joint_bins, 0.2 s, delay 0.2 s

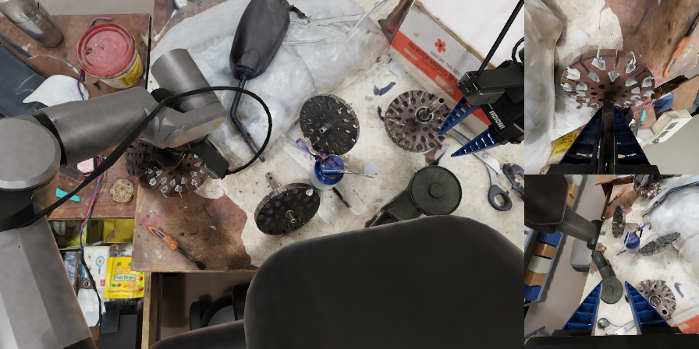R joints -80 -98 85 -91 43 -85 3, 268 -317 248, -29 50 -82, 96 10 -28, 41. L joints -89 37 -100 -81 -94 -76 -26, 382 187 66, -5 32 -95, -76 60 24, 17. Camera 148 28 863, 19 -4 -98, -18 -98 0

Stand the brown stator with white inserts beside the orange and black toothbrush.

128 128 128 128 128 128 128 107 126 130 128 119 128 126 121 0
